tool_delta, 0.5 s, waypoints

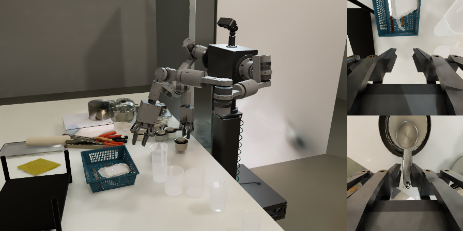R 83 818 1841, -1 100 0, -86 0 51, 18. L -166 620 1324, -32 95 -6, 89 32 33, 37. Camera 900, 0 34 94, 100 0 0

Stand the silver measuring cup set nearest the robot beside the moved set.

R609511507500501448482 L503500501499500498501
